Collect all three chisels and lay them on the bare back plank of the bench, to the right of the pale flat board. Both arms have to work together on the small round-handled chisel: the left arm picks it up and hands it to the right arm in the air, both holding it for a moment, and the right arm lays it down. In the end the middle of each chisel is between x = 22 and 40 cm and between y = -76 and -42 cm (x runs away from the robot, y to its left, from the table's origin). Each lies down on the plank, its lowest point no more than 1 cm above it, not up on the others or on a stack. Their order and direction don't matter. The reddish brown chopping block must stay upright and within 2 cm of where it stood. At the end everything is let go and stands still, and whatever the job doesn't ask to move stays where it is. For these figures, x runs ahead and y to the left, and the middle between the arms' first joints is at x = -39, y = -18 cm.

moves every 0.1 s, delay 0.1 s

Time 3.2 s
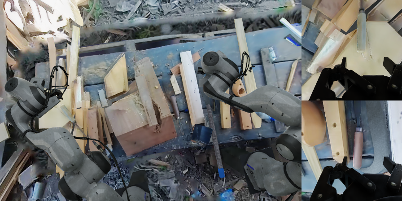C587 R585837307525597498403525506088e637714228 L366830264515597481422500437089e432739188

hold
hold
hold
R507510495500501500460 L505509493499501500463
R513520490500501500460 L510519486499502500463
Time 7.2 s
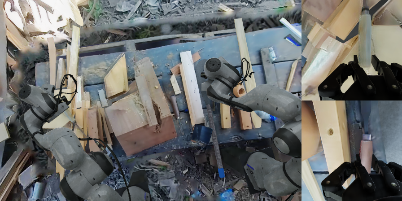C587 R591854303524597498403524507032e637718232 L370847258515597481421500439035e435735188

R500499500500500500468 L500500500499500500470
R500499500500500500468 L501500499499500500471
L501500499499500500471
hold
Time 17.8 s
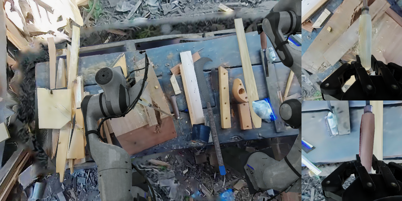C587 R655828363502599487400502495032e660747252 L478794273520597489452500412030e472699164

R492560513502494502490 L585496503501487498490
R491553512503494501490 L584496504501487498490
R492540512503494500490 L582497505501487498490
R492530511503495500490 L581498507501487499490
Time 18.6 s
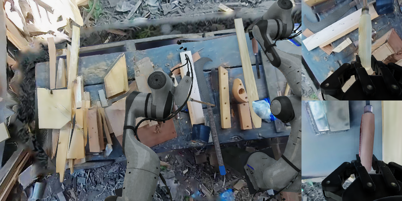C587 R655855364501599486400500494032e660764255 L528793274522597495472501404030e482700164

R494503508503495500490 L525499511500495499490
R494502507502495500490 L514498510500496499490
R494502507502495500490 L506498509
R494502507502495500490 L504497508
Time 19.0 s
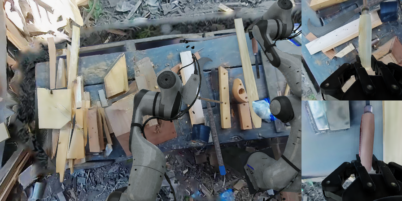C587 R655855365501599487400500494032e659765256 L533794275523597495475501403030e484701166

R494502505502495500490 L504497507
R495502503501497500490 L504497507
R497502502 L503498506
R499502502 L503499504
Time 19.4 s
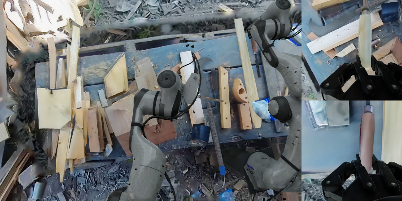C587 R653855366502599488401501490032e658766256 L533793276523597496476502403029e484702166

R500502501 L502500501
R500502499
R500502498
R499502498
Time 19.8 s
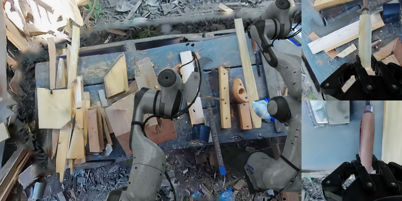C587 R653855367502599489401501489032e658767256 L534793277523597496477502403029e485702167

R499502498
R499502498
R499502498
R499502498
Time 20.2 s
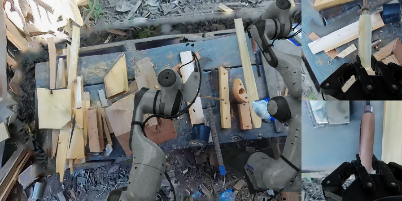C587 R653855367501599489401500490032e658767256 L534793277524597496477502403029e484702167

R499502498
R499502498
R499502498500500500514
R499502498500500500513
R499502498500500500513
R500500500500500500508
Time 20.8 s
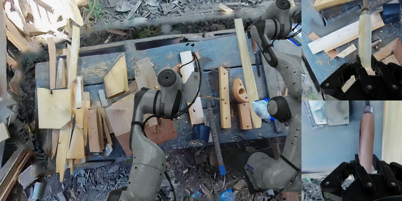C587 R653856366501599489401500490041e658767256 L534793277524597496477502403029e484702167

R500500500
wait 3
R500488500
R500476500
R500452500
R500430500
R499410496
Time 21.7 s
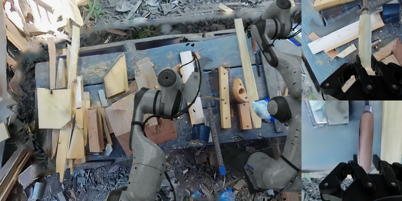C587 R653853367501599490401500490045e658765256 L534793277524597496477502403029e484702167

R497400491499499500500
R489401482499496501500
R482407472500493502500
R471421457501489503500
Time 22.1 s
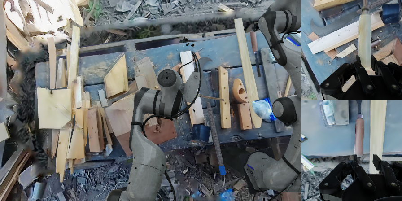C587 R650825368500600493401499488045e658750252 L534793277524597496477502403029e484702167

R464432444501485503500
R457448431502482503505
R452470413500479503505
R449497398498477502505
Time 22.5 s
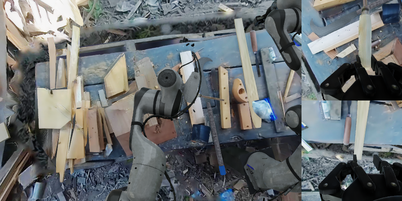C587 R639799366494600504403495476048e658730244 L534793277523597496477502403029e484702167

R449522384494476500500
R449538377493475500500
R450542375494474499500
R455537378495475499500
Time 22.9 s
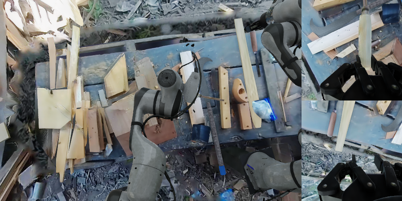C587 R619787351486598511411492455051e657710228 L534793277523597496477501403029e484702167

R459525386499476499500
R461504401504477500506
R461480419509478502506
R460466428511478503507
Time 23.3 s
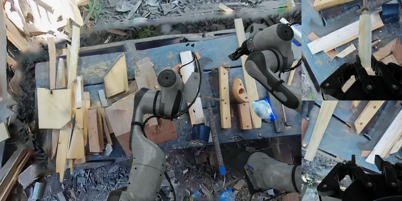C587 R601796322480598503425487435056e654699211 L534793277523597496477501403029e484702167

R459462433513478503500
R457463435513478504500
R455465437513478504500
R453466438513478504500
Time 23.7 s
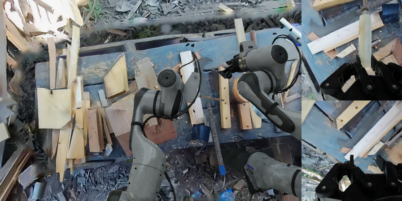C587 R586789302473596505442488420060e650693194 L534793277523597496477501403029e484702167

R451466439513478504500
R451467440513478504506
R451468442513479504506
R454479451512482504506e503499461
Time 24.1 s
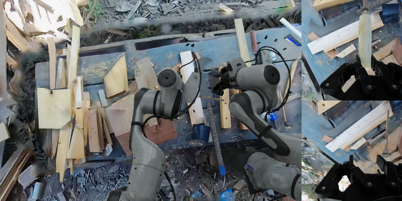C587 R570782285466594506460491409064e647691179 L534793277523597496477501403029e484702167

R456490459511484503500e503500474
R463509474508489502500
R470523487506492502500
R476527498504495501500
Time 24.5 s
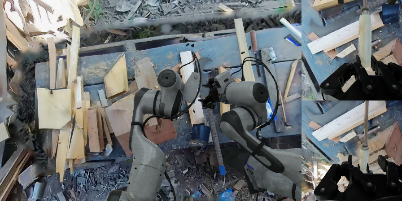C587 R557783272462592509473498404068e647690174 L534793277523597496477501403029e484702167

R477528503503496501500
R479521505503496501500
R480515505503496501500
R484504503503496500500
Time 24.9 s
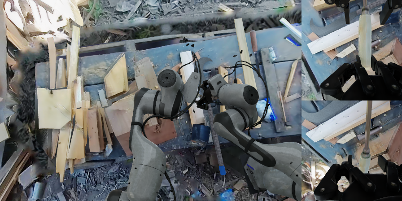C587 R553794273461592508473497404068e645691180 L534793277524597496477501403029e484702167

R488496502504496500500
R490490502504496500500
R490487502505496499500
R490487501505496499500
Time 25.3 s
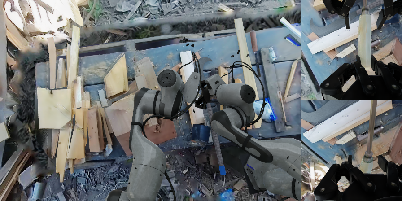C587 R552796273460592507473496404068e645691183 L534793277524597496477501403029e484702167

R490487501504496499500
R492488501503497500500
R495491501
R499494501
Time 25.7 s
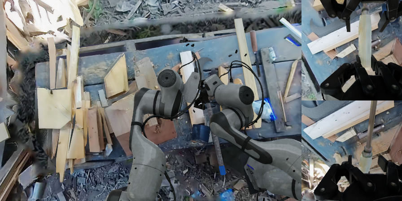C587 R550794273460591509476500403068e645691182 L534793277524597496477501403029e484702167

R501498500
R502499499
R502500499
R502501499
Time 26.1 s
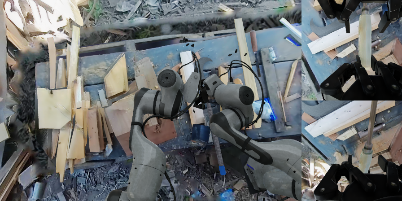C587 R549793273460591510477500403068e645691182 L534793277524597496477502403029e484702167

R502501499
R502501499
R502501498
R502501498
R502501499
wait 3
R501500500500501500476
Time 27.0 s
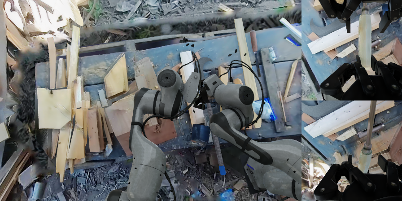C587 R549793273460591509477500403068e645691182 L534793277524597496477502403029e484702167

R501500499500501500476
R501500499500501500460
R501500499500501500460
R501500499500501500460
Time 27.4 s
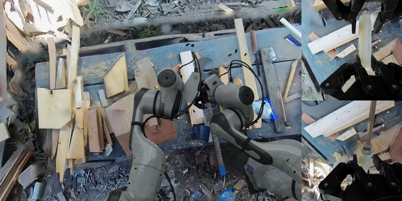C587 R550793273460591509477500403037e645691182 L534793277524597496477502403029e484702167

R500500499500500500463
R500500499500500500470
R500500499500500500471
R500500499500500500471
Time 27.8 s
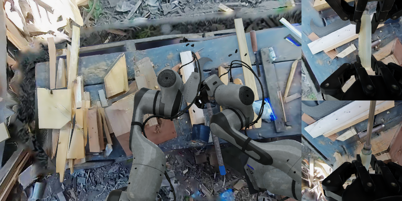C587 R550793273461591510477500403029e645691182 L534793277524597496477502403029e484702167

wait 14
L499500501500500500531
L499500501500500500531
L499500501500500500531
L500500500500500500523
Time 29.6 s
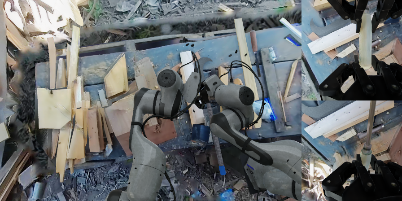C587 R550793273461592509477500403029e645691181 L533793277524597496477502403041e484702167

R498498502 L502500500500501500514
R498498502 L502500500500501500505
R498498502 L502500500
R498498502 L502500500
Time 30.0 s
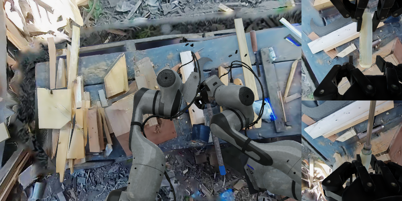C587 R550793272461592509477500403029e645691181 L533793277524597496477502403060e484702167

R498499502 L502500500
R498499502 L502500500
R498499502
R498499502
R498499502
R509501499 L491487502
R520503496 L482473504
R542507499500503500490 L463458501
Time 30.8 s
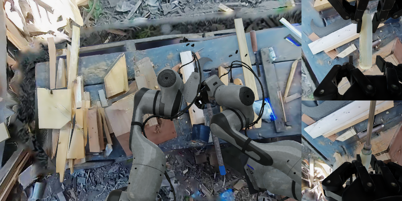C587 R550793273460591509476499403029e645691180 L533791278524597497476503403060e483701166

R563511501501505499490 L445448495
R571513520501512498490 L429454483
R572514536502518498490 L420464472
R565515550502523498490 L419476462
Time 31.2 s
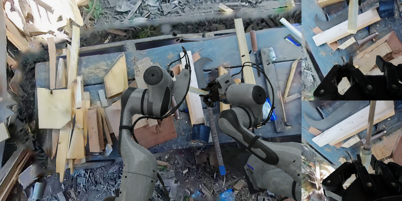C587 R564795277460591512467498405029e647690177 L519779278524597497477503403060e480699162

R559517558501527499490 L420486455
R554519562500529498490 L430491455
R552522565500529498490 L438493456
R549522567500529498490 L452494462
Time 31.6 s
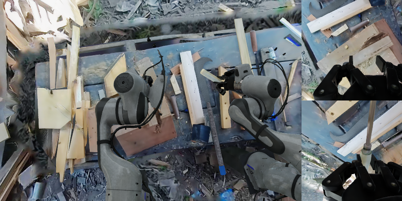C587 R583798293466591524443500418029e648691181 L495773270524597497477503403060e474695153

R547521570500529499490 L462496468
R545520571499529500490 L477498476
R545520573499530500490 L487500482
R544523573500529501490 L494502486
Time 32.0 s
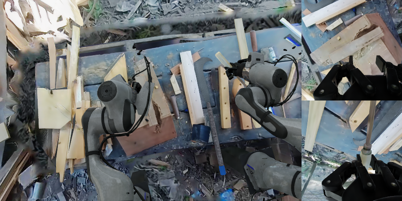C587 R602802314478592533418501443029e651693195 L485771264524597498477503403060e472692146

R543525573500529501490 L496502489
R540534568500526501490 L497501491
R536541564500524500490 L497500494
R526551554500519500490 L498499497
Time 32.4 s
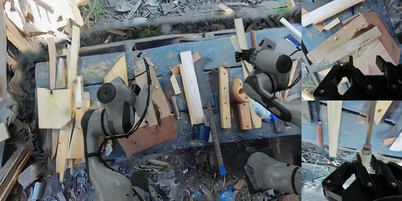C587 R617808334488591539404500470029e654698209 L484772261524597496476502403060e472692145

R518559545500515500490 L499499499
R508566532500509500490
R503571522500505499490
R499573514
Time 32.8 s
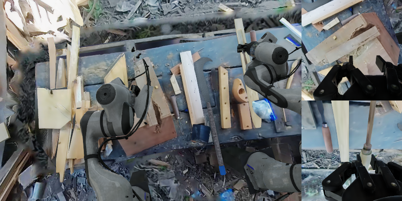C587 R623821343492592539401499484029e654705221 L484771261524597496476502403060e471692144

R497573509
R496567506
R496561505
R496550504
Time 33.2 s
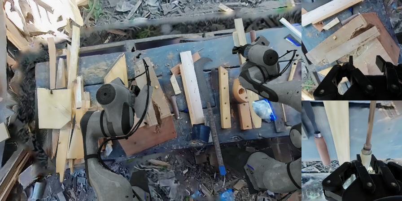C587 R624841345493592539401498486029e652714232 L484771261524597496476502403060e471692144

R497540504
R497532503501498498490
R498527502501498498490
R498521500501498498490
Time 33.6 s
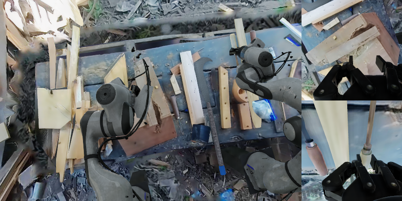C587 R623849346493592539401498486029e650719236 L484771261524597496476502403060e471692144

R498517499501498498490
R498514499500498498490
R498512499500498498490
R498512498500498498490
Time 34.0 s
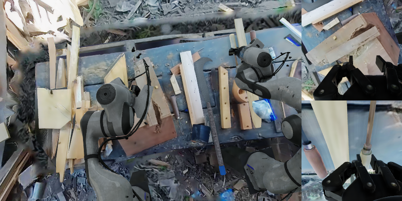C587 R623851346493591540401498486029e649721238 L484771261524597496476502403060e471692144

R498512497500498498490
R498511497
R498508499
R499504500
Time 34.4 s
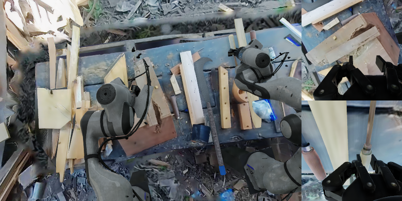C587 R623854345494592540401500485029e649722238 L484772261524597496476502403060e471692144

hold
hold
hold
hold
R501501500500500500514
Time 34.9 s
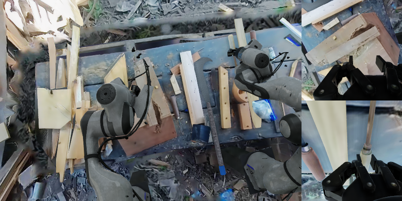C587 R623854346494591540401500485029e648722239 L484772261524597496476502403060e471692144

R501501500500500500513
R501501500500500500513
R500500500500500500507
hold
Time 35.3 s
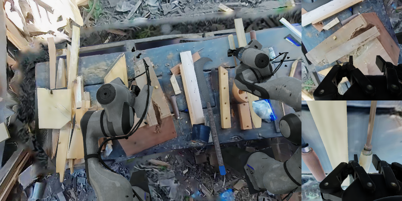C587 R623854346494591540401500485042e648722238 L484772261524597496476502403060e471692144

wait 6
R500487499
R500474499
R500450498
R500430495
R495419482496499500500
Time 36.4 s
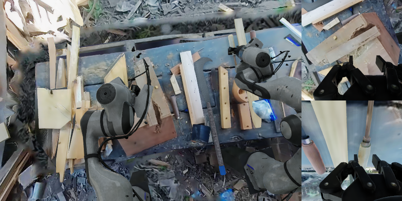C587 R622847348494590542401500485042e649719236 L484772261524597496476502403060e471692145

R491415468494499501500
R478433445491497502507
R468452427489496503507
R461475414487495503510
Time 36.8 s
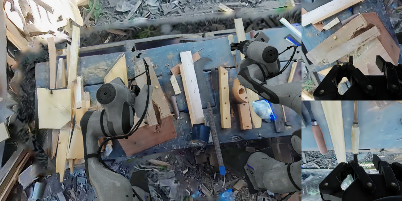C587 R616824345492591540401498485047e651708225 L484772261524597496476502403060e471692145

R458490409487494504505
R458497409487494504508
R459498410488494504500
R460497412488494503509
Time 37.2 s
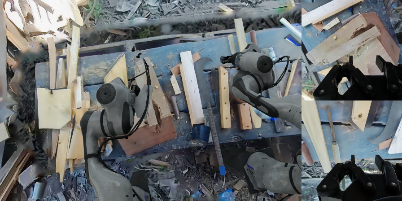C587 R598821321485595528402490482059e649700212 L484772261524597496476502403060e471692145

R460496413488494503505
R460495414488494504508
R459494415489494504505
R460494416489494504510
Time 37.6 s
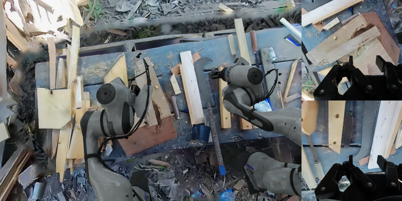C587 R582821298479596517404483479069e647696203 L484772261524597496476502403060e471692145

R460494416490495504505
R460494417490495504510
R461495418490495504500
R461495419490495504510
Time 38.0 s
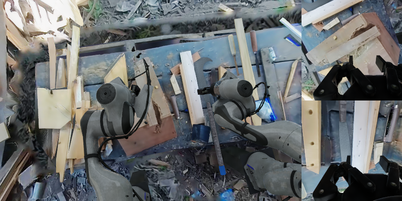C587 R568820279475596508405477478076e644694196 L484772261524597496476502403060e471692145

R460496421490495504505
R461505426490495504508
R461515431491496504500
R468529447493498502500
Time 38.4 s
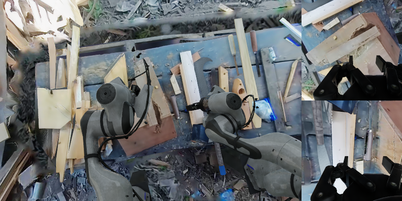C587 R554821257470595498408471475086e642693192 L484772261524597496476502403060e471692145

R472540462494499502500
R480542478496500502500
R485540488497501501500
R491527495
